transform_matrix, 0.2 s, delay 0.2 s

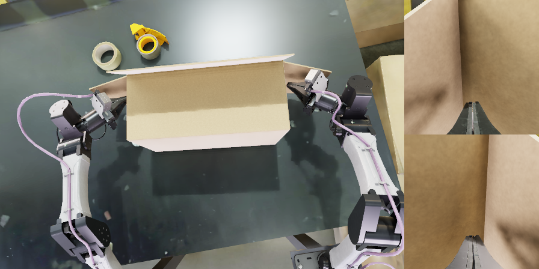R 547 -293 200, 66 71 -25, 72 -69 -4, 0. L 616 216 203, 47 -85 -25, -87 -49 3, 0. Camera 295 -74 1042, 19 8 -98, -18 -98 -12
right matrix: 0.203 0.722 0.662 0.547 0.158 -0.691 0.705 -0.293 0.966 -0.039 -0.254 0.200; gripper: 0.000
left matrix: 0.146 -0.873 0.465 0.616 -0.203 -0.487 -0.850 0.216 0.968 0.030 -0.248 0.203; gripper: 0.000

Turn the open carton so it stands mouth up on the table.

right matrix: 0.142 0.752 0.643 0.550 0.145 -0.659 0.738 -0.288 0.979 -0.012 -0.203 0.215
left matrix: 0.093 -0.899 0.427 0.615 -0.178 -0.437 -0.882 0.211 0.980 0.006 -0.200 0.215
